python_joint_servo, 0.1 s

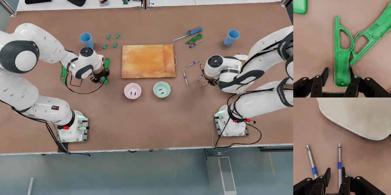R joints 25 -9 2 -174 -50 159 139, 251 -419 43, 13 -26 -96, -90 -44 0, 30. L joints -12 7 -18 -163 17 169 -80, 296 339 16, 1 2 -100, 56 -83 -1, 50. Camera -230 25 1098, 33 0 -94, -4 -100 -1
right.servo_j([0.439, -0.155, 0.029, -3.038, -0.869, 2.767, 2.422])
right.gripper.move(0.030)
left.servo_j([-0.206, 0.120, -0.318, -2.849, 0.290, 2.943, -1.393])
left.gripper.move(0.050)

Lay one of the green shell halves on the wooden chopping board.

right.servo_j([0.440, -0.155, 0.027, -3.038, -0.869, 2.767, 2.422])
left.servo_j([-0.206, 0.193, -0.309, -2.809, 0.295, 2.965, -1.397])
